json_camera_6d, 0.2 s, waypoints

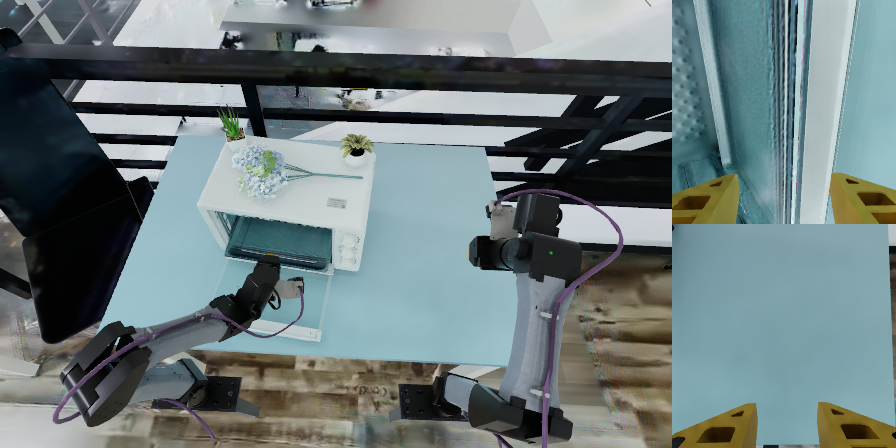R 324 61 750, 1 6 100, 100 5 -1, 26. L -169 120 948, 15 -41 90, -9 90 42, 43. Camera 979, 1 -53 -85
{"right": {"position": [0.324, 0.061, 0.750], "rotation": [0.047, -0.997, 0.055, 0.999, 0.046, -0.015], "gripper": 0.026}, "left": {"position": [-0.169, 0.120, 0.948], "rotation": [0.985, 0.141, -0.101, -0.086, 0.901, 0.425], "gripper": 0.043}}

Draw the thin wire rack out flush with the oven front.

{"right": {"position": [0.324, 0.062, 0.750], "rotation": [0.047, -0.997, 0.055, 0.999, 0.046, -0.016], "gripper": 0.026}, "left": {"position": [-0.179, 0.136, 0.921], "rotation": [0.987, 0.141, -0.075, -0.091, 0.884, 0.458], "gripper": 0.044}}
